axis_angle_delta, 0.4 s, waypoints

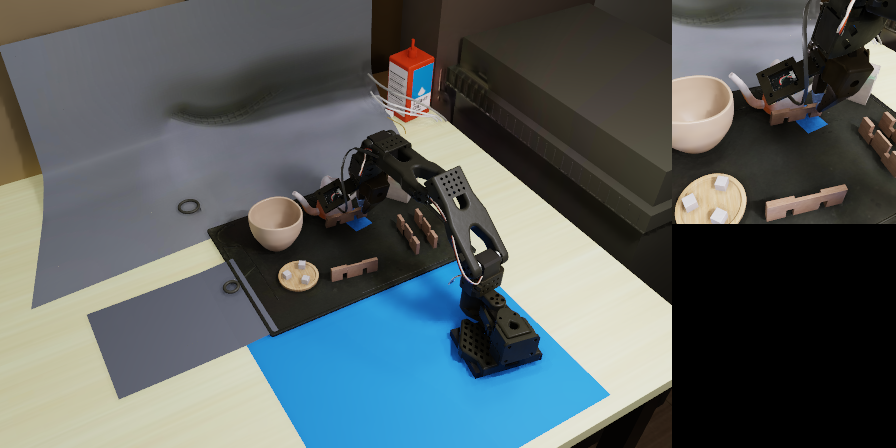R 306 81 33, 26 6 -96, -96 -11 -26, 5. Camera -517 393 758, 71 -23 -66, -31 -95 0

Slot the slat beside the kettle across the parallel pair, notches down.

position: -2.7 -0.2 1.0; rotation: -0.27 0.96 -0.01 6.7; gripper: 0.0
